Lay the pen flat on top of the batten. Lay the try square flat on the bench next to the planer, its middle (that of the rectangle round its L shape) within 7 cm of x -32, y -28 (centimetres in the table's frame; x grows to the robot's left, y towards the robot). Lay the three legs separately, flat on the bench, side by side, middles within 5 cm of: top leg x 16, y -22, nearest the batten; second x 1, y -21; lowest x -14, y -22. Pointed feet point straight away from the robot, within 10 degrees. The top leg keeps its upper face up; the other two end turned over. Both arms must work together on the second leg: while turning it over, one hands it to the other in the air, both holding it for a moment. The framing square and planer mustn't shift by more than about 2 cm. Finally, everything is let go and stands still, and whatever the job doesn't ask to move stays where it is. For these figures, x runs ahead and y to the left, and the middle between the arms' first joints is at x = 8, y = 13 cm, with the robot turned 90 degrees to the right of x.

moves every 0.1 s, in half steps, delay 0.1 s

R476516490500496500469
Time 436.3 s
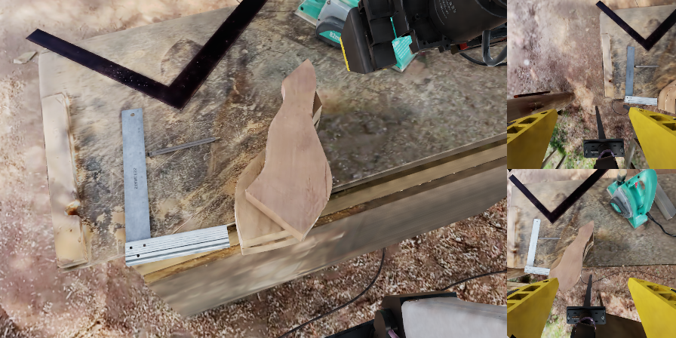C561 R540573329484588545595501532094 L410574285485588546595500530094

R454532479498490499469
R455534478498490499484
R451534476499484497500
R451534478502478494500
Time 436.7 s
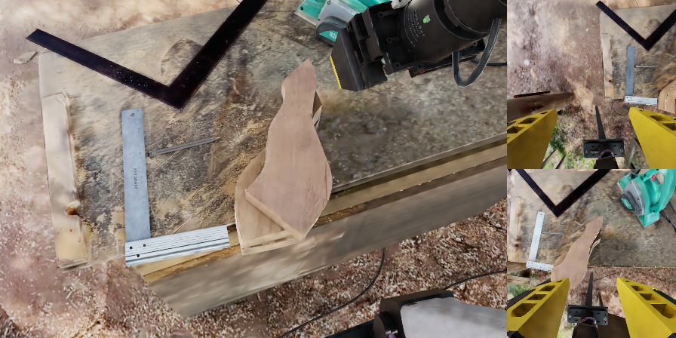C561 R534578327482589541593502537064 L410574285485588546595500530094

R453532479502476494500
R450536475500472494500
R449538477500468494500
R458530481502472494500
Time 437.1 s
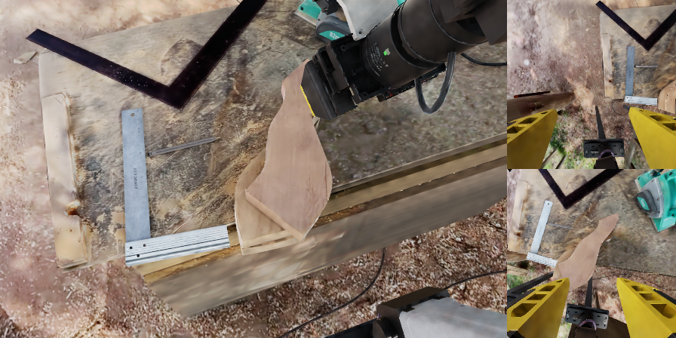C561 R525584323479590537587500550064 L410574285485588546595500530094

R455534478500468494500
R450536475502466494500
R455530478502470494500
R451534476500468494500
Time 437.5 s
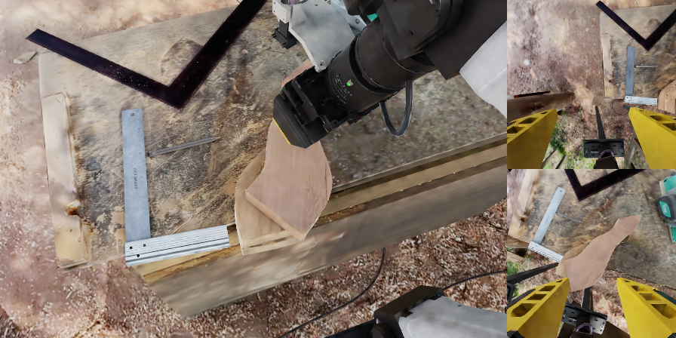C561 R517591319476592532577499563064 L410574285485588546595500530094

R449536477500464494500
R456534480500470494500
R453544477497468490500
R447548476497464490500
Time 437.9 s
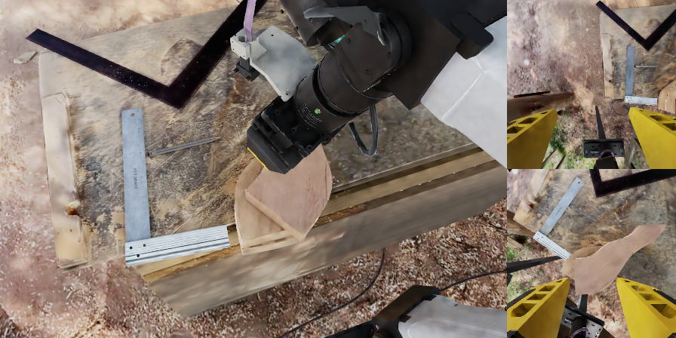C561 R510595315473592528566497575064 L410574285485588546595500530094

R454542479497468492500
R453546479497466492500
R447546476497464492500
R454540475497468492500
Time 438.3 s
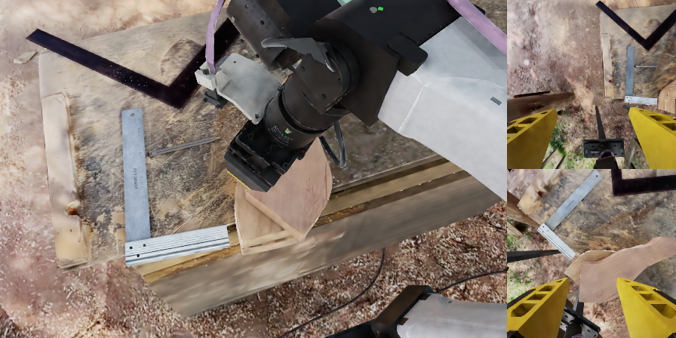C561 R502601312472593523553496584064 L410574285485588546595500530094

R448546473495466491500
R447550472497462492500
R455542473496468494500
R452548470494464493500
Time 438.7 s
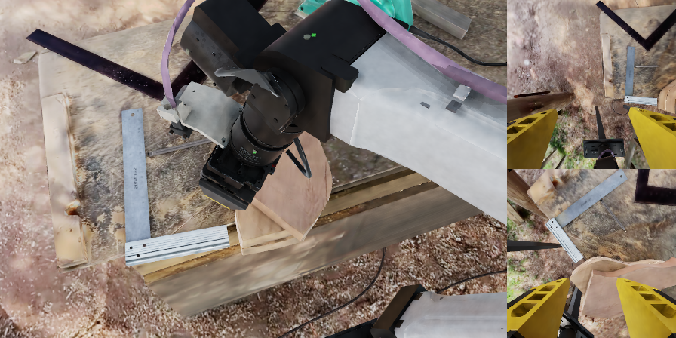C561 R494607309472595517538495592064 L410574285485588546595500530094

R446548469494462493500
R453542472494466493500
R449548466494464493500
R446546468494462493500
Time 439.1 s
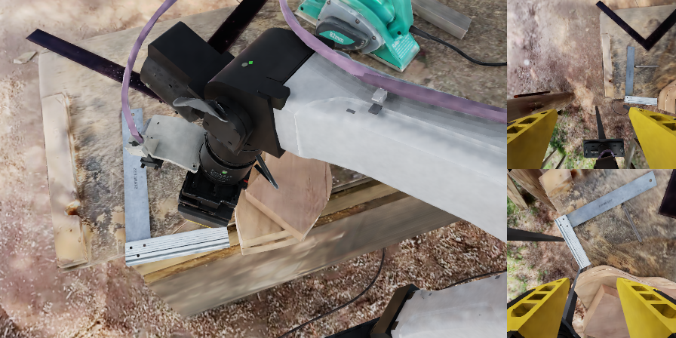C561 R487613306474596511524495597064 L410574285485588546595500530094

R454538471495466496500
R450544469494462493500
R445542471493460495500
R450534473495466496500
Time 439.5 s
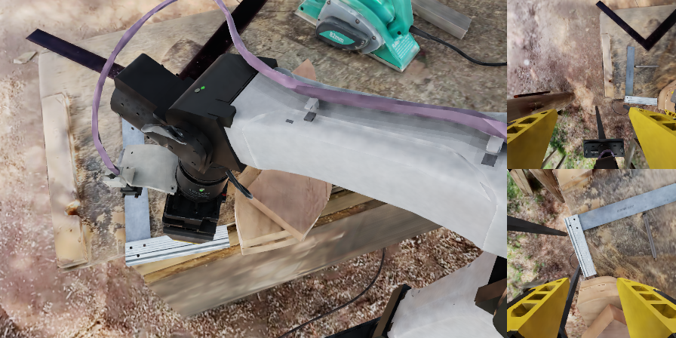C561 R479621302477597505506497600064 L410574285485588546595500530094

R453538472494468498500
R460536475494472498500
R461536478494472498500
R463536479494476498500
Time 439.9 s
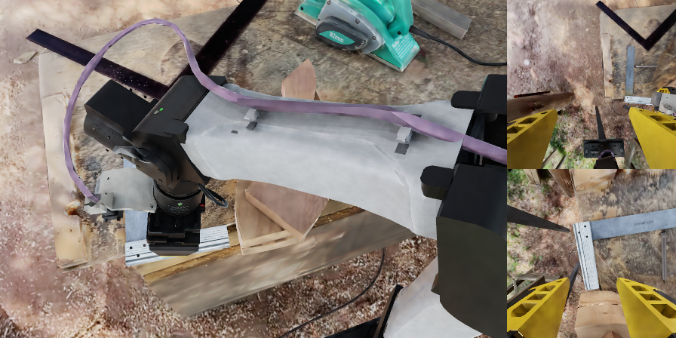C561 R472628299479598500492498600064 L410574285485588546595500530094

R475530481496482499500
R481524484496486500500
R486522486496490500500
R493524486496492499500
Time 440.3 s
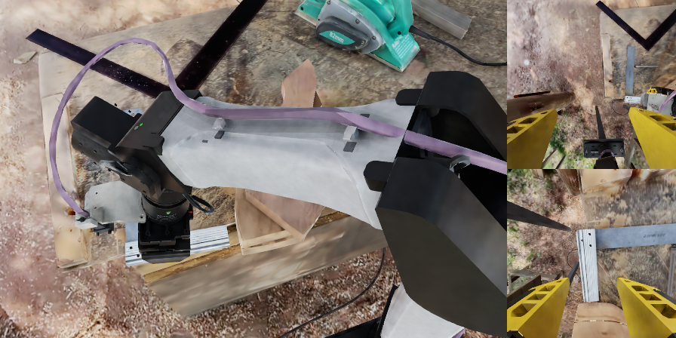C561 R469632298479598498485498599064 L410574285485588546595500530094

R496528483495492496500
R499530482493492495500
R503536482494492493500
R507532481494492493500
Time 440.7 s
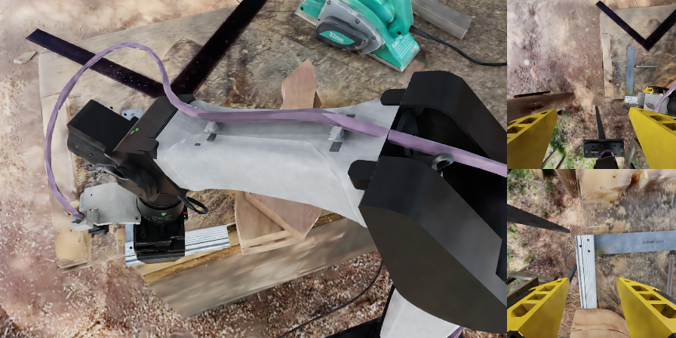C561 R466634298477597499484497599064 L410574285485588546595500530094

R510526480494494493500
R509518482494494493500
R509516482494494493500
R509516482494494493500
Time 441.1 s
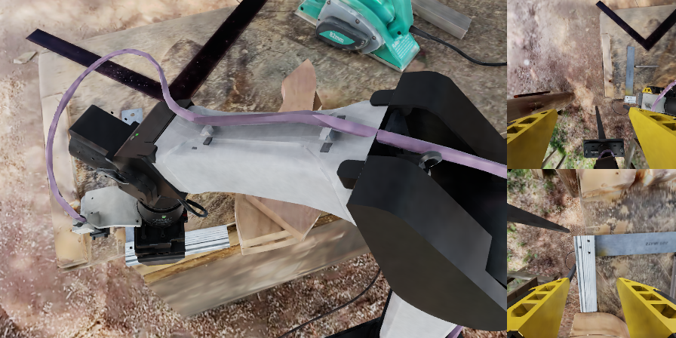C561 R466635298477597499483497598064 L410574285485588546595500530094

R509516482494494493500
R511516483494496493500
R510512487493498495500
R507506492
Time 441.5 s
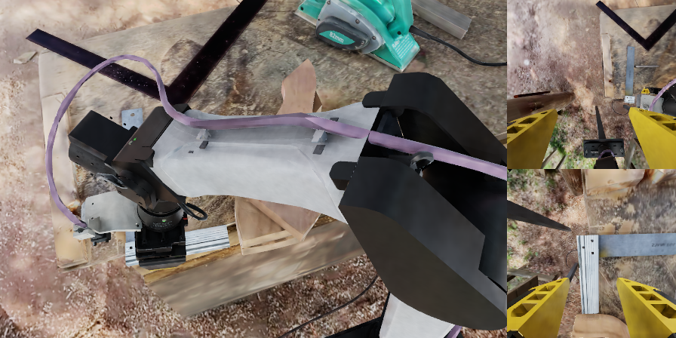C561 R467637296479598497481499598064 L410574285485588546595500530094

R503502497
hold
hold
hold
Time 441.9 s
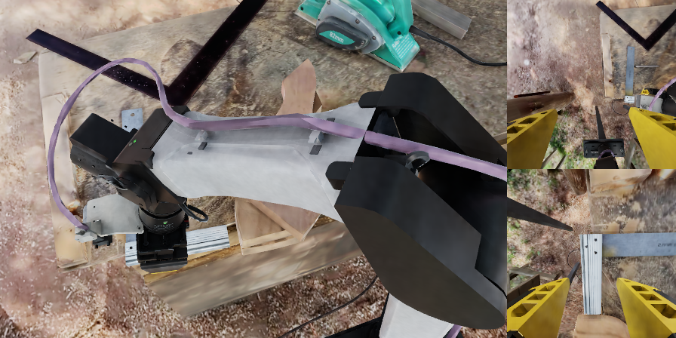C561 R467637296479598495480500598064 L410574285485588546595500530094

hold
R500508500
R501514498
R503526499
R500532500
R495530502
R490522503
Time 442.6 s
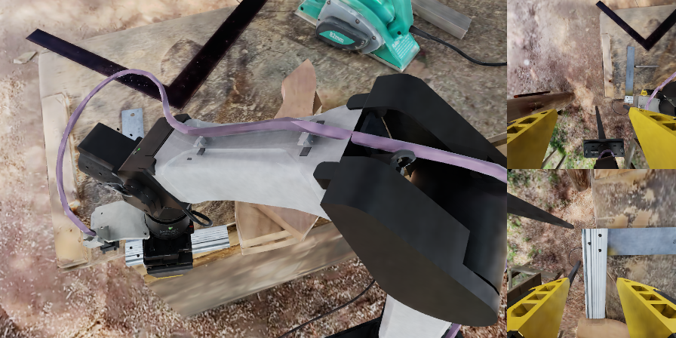C561 R469642295482598494480502598064 L410574285485588546595500530094

R488516504
R490514504
R490516503
R492518503
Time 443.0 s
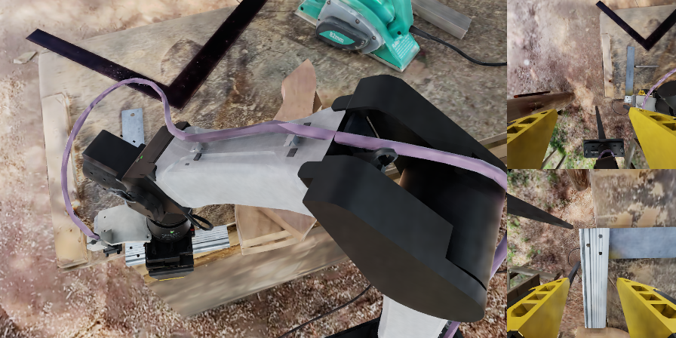C561 R468644295481598494480502598064 L410574285485588546595500530094

R492514503
R492508503
R492502503
R493500501
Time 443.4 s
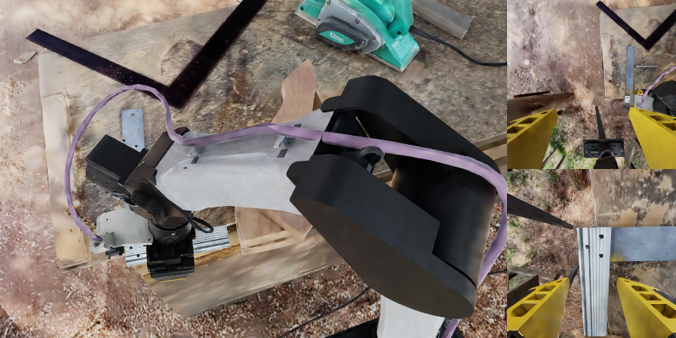C561 R468647295481598495480502598064 L410574285485588546595500530094

R495500502
R496500500
hold
hold
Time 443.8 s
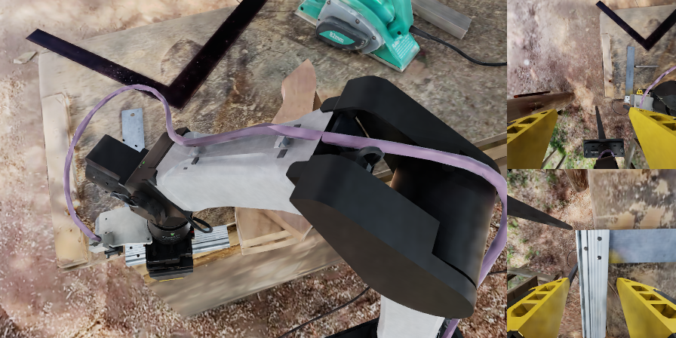C561 R468647295480598495480501598064 L410574285485588546595500530094

hold
hold
R500500500500500500460
R500500500500500500460
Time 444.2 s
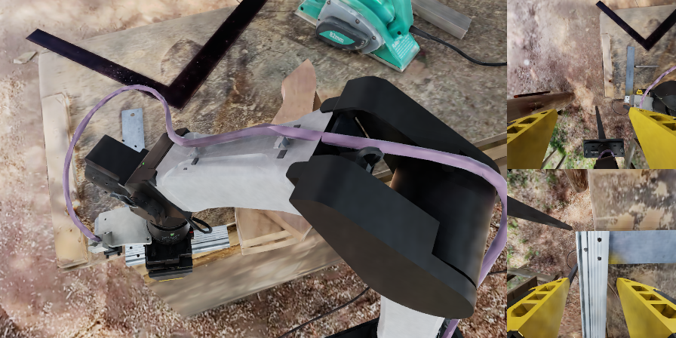C561 R467647295480598495480501598055 L410574285485588546595500530094

R500500500500500500460
R502498501500500500465
R502500501500500500465
R502500501500500500465
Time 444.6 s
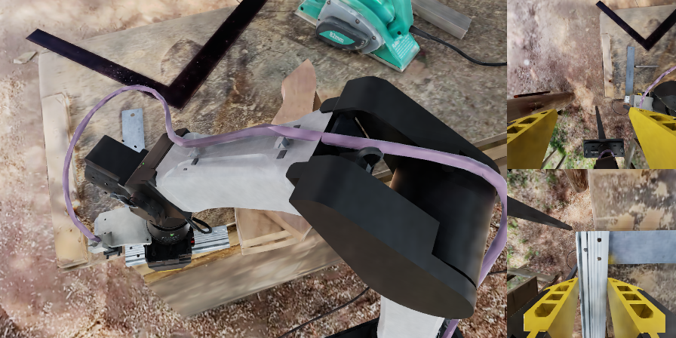C561 R467647295480598495480501598036 L410574285485588546595500530094

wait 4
R500482500
R500468500
R499438502
R497410501
R497414503
R491428505503500508490
R486446507505500509490
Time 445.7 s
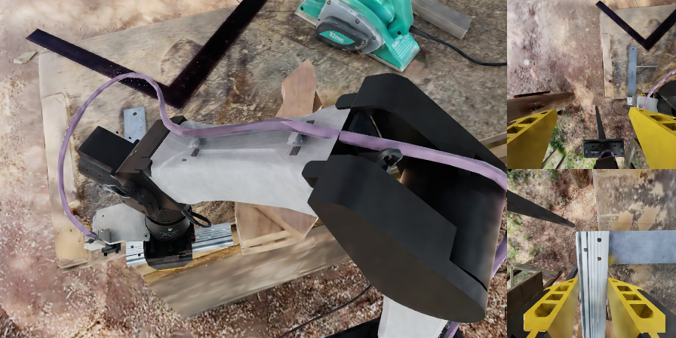C561 R469642294484598493480503598036 L410574285485588546595500530094

R486458507505500509490
R483460510504500510490
R478460511506500511490
R478462513506500513490
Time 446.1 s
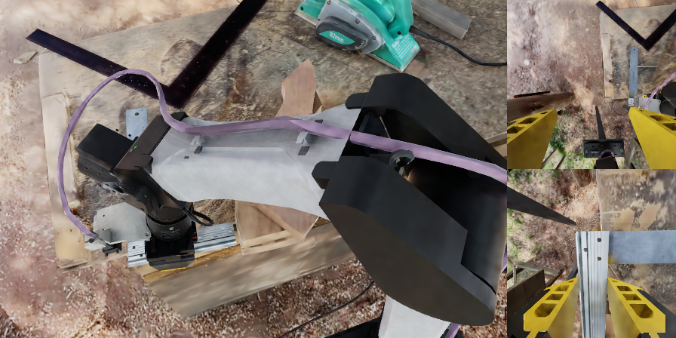C561 R470640294485599493480504598036 L410574286485588546595500530094

R483470510504500510490
R491486505502500505490
hold
R502506501
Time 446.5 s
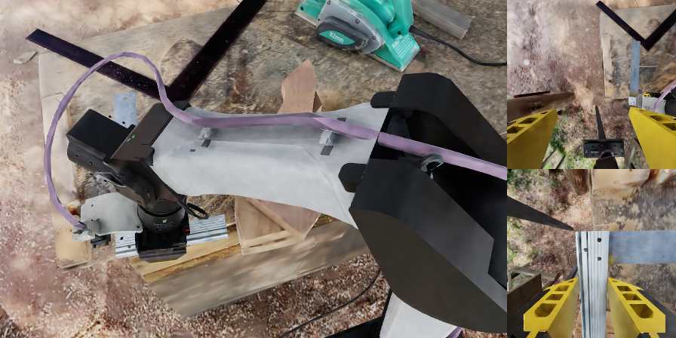C561 R467635295480598495480501598036 L410574286485588546595500530094

R502506501
R503506499
R501506498
R501506498
R503506499
R502506501
R503506499
R503506499
R501504498
R503504499
R503504499
R502504501
R501504498
R501504498
R501476498 L519516518500506500460
R502448501 L538532535500510500460
R502438501 L541534538500512500460
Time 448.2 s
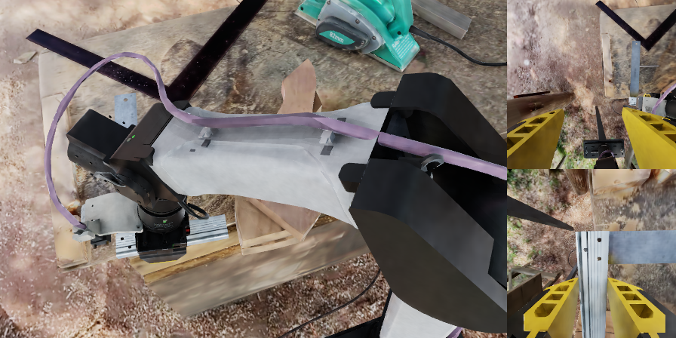C561 R468635295481598495480501598036 L411575287486588545596500529066

R503418508 L538528539502516501473
R516406509 L530520538505518504481
R527392509 L533526541505524504495
R546392521 L538532544503530503500
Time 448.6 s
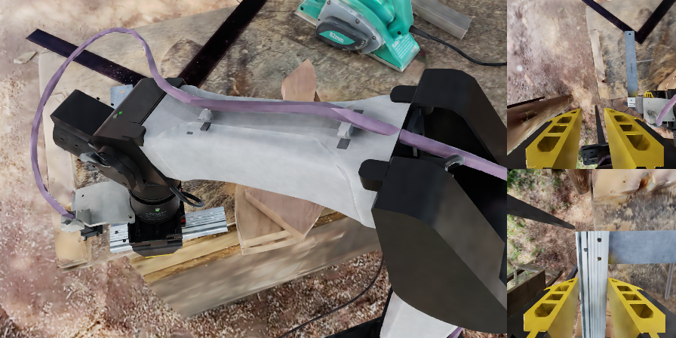C561 R468626295482598494480503598036 L418581292491589545598500519029

R562402527 L540532546503532503500
R578418527 L541534549502536501500
R559442515 L530524538502526501500
R559450515 L531524536502528501500
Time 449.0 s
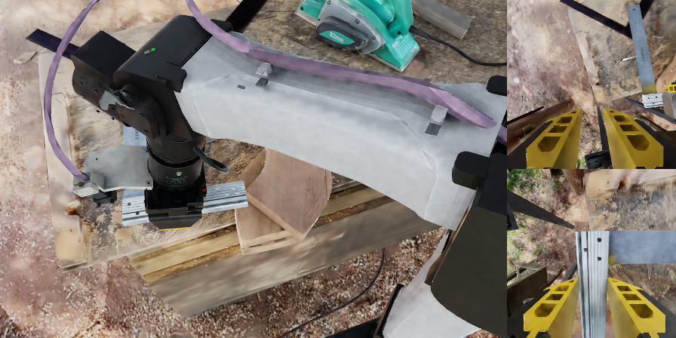C561 R476615301481598495483502598036 L424587298497589545600502504029

R561454520503494503490 L536526538502530501500
R573450527502494505490 L546532542501536498500
R559456524505496504490 L536528534501528498500
R563464519503494503490 L534528533501528498500
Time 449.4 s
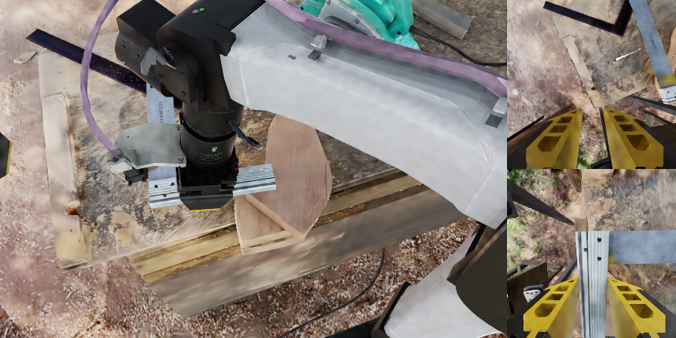C561 R485610305481598495484502599036 L428591303502589545599502490029

R568472519502492501490 L538528535503530499500
R581474524501492503490 L547534543501536498500
R566478518502494501490 L539528533501528498500
R566482514502492501490 L537528532501528498500
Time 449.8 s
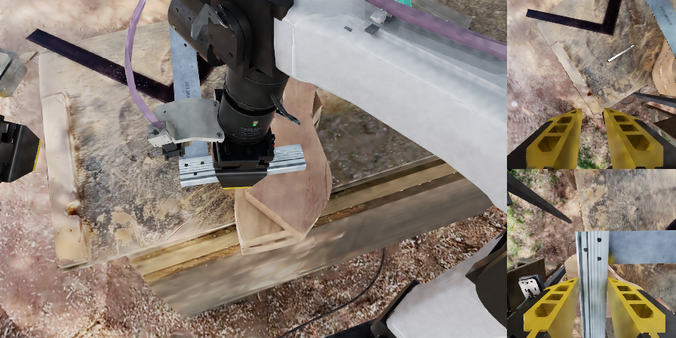C561 R495607311480598496484501599036 L433595308508589544597503477029

R566484512500490500490 L539528533501530498500
R581484520499492502490 L547534538501536498500
R566484514502494501490 L539530531499528497500
R563486510501492503490 L539526531501530498500
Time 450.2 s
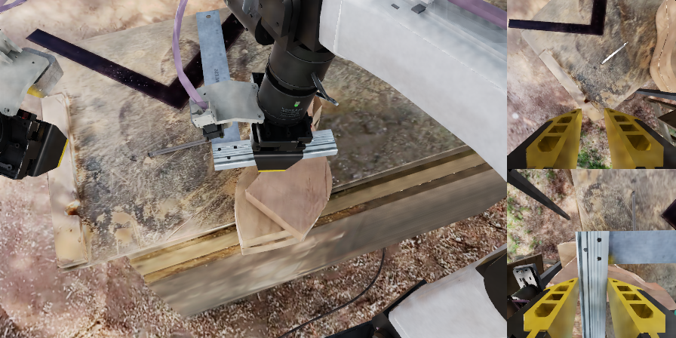C561 R506606317480598496485501599036 L438600313514590542593503464029

R563488508499488502490 L540524534501532498500
R576490515499490502490 L548530541501536496500
R563490510500492500490 L540520534501528496500
R559492509499490502490 L539512537505530498500
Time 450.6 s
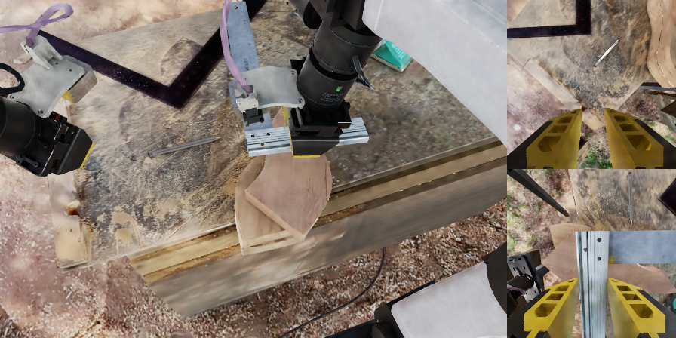C561 R515606321480598496485500599036 L442605316518591538588502453029

R560494511499488502490 L542506541508532497500
R573494521499490502490 L550512548506536496500
R556494516500492500490 L541512536504528495500
R553498519497490501490 L542516534501530496500
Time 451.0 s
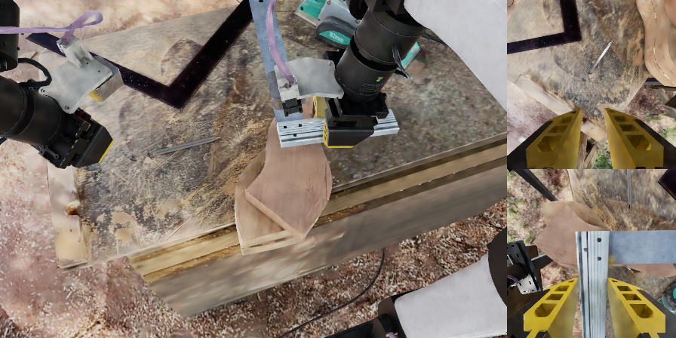C561 R527606325480598497485500599036 L447610322524591534580502440029

R556500521497490501490 L543514537503532497500
R569502528497492503490 L549518544503538497500
R580508532499494502490 L554528541501540496500
R574512530499490502490 L555530540500540496500
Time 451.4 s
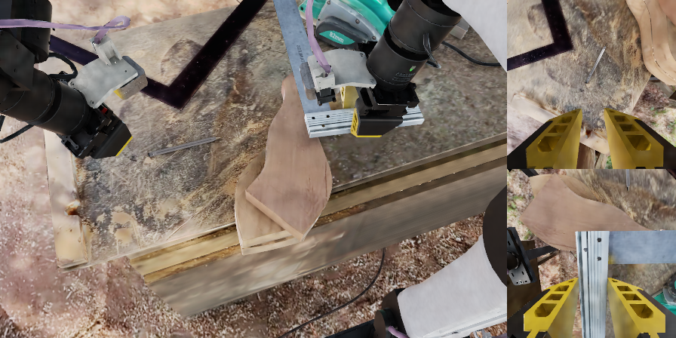C561 R538608330480598497485500599036 L452615328528591530571502429029

R570516528499488502490 L555528540500540496500
R546510519499490502490 L541516527501530496500
R542522519502490501490 L541518521500530496500
R542536519502492501490 L543524522498534495500
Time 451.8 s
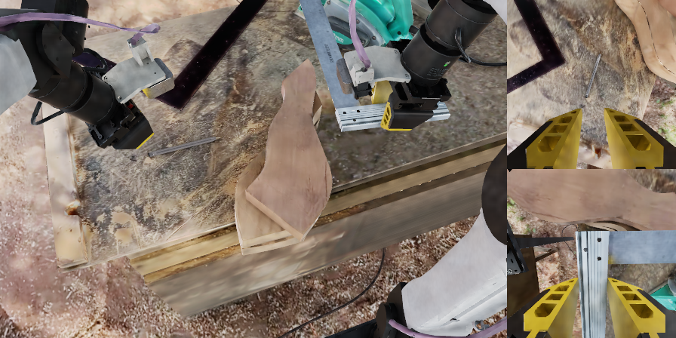C561 R549611335480598496484501599036 L458620334532591526558503419029

R549552522500492500490 L550530531498538495500
R540576514 L555544529495540496500
R523588503496494500490 L554552522493538495500
R507592499497494501490 L552552521493538495500
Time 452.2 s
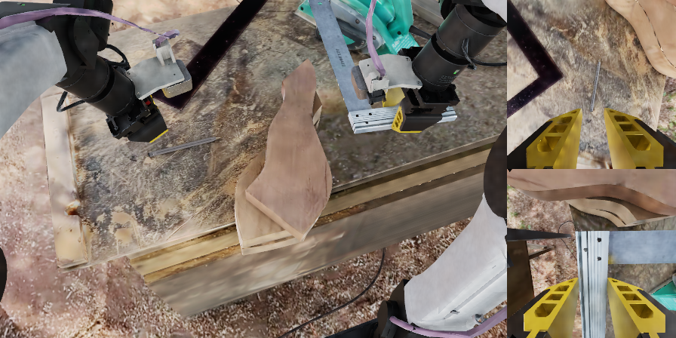C561 R556620339480598497483500599036 L464626341535591521545504411029

R502562501 L539534511493528495500
R502560505 L531536504493520495500
R500560504 L525536497493514495500
R498566499 L524540499494512493500
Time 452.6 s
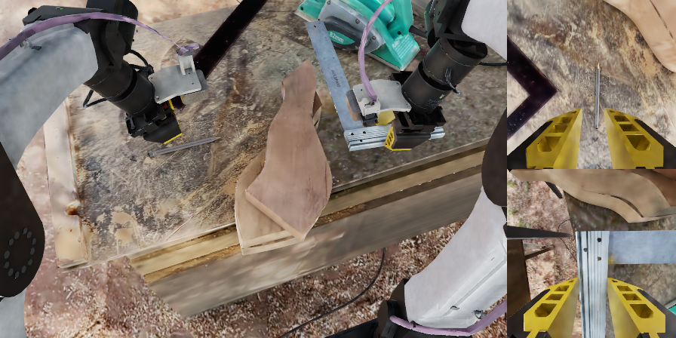C561 R556631339480598496482500598036 L468632344536592516534503406029

R498554495 L522534500494510493500
R498544499 L518522499496508494500
R500534500 L516508498497506492500
R499534497 L516502498499504493500
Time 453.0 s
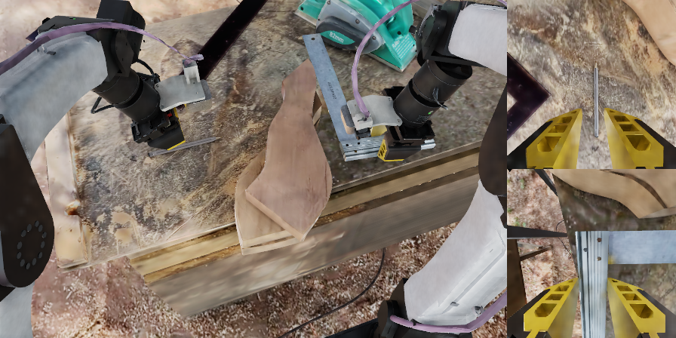C561 R556639339480598496482500598036 L468637344536592513531501405029

R497532490 L517502496497504492500
R498528488 L515502495497504492500
R498524488 L513502494496504494500
R498524488 L510502497
